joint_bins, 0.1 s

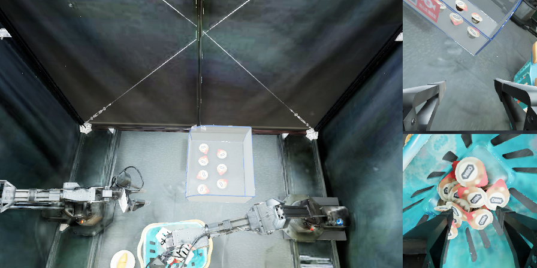R joints 13 39 -36 2 77 -39, -146 78 95, -7 14 -99, 61 79 7, 54. L joints 11 -47 78 6 2 -36, 49 215 115, 15 -83 -53, -79 -43 44, 62. Camera -221 -13 1238, 46 0 -89, 3 -100 1

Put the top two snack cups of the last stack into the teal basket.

128 116 135 128 134 129 255 128 128 128 128 128 128 255
